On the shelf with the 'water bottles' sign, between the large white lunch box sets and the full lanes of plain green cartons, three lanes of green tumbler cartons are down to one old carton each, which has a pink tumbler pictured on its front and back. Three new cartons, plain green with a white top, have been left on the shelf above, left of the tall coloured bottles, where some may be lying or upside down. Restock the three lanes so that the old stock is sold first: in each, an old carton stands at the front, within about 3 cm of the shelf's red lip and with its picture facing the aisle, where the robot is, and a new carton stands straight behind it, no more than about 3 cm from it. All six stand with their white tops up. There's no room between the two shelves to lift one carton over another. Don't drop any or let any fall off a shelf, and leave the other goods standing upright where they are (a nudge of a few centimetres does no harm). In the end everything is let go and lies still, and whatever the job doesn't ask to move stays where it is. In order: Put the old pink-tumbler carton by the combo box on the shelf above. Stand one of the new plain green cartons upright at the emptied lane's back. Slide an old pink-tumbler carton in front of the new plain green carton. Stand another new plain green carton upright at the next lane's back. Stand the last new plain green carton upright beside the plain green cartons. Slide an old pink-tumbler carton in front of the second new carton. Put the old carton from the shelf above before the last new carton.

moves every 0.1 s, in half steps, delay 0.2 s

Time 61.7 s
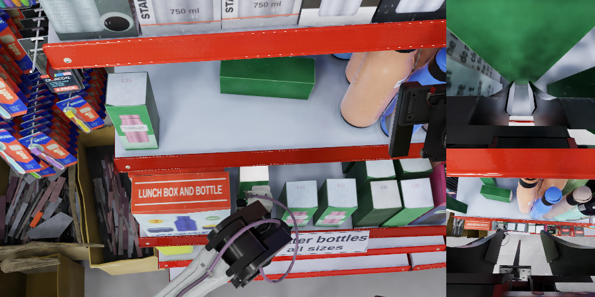C568 R566647329490556582599501511087 L514791339496537593600502503032

L503496503
L503496503
L502496502
L502496502
L502496502
L502496500
L502496500
L502496502
L502496500
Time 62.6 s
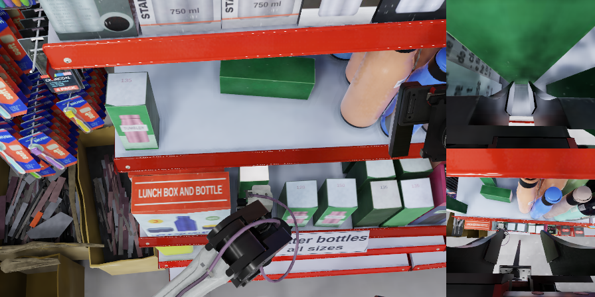C568 R566647329490556582599501511087 L515791339496537593600501503032

hold
L505494489
L507492477
L507490467
L505486458
L510478447
L514470446
L512458443506496499500
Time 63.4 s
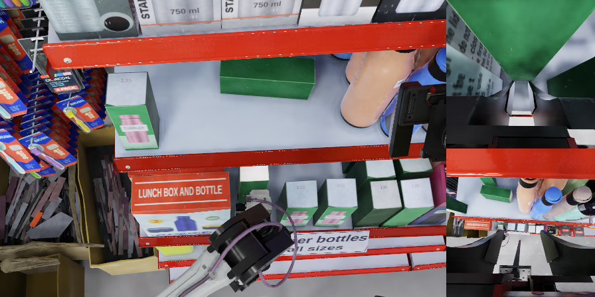C568 R566647329490556582599501511087 L514792334497539592600501502032

L507450442506496501500
L499446440505494503500
L497446440503494503500
L503452447499496504500
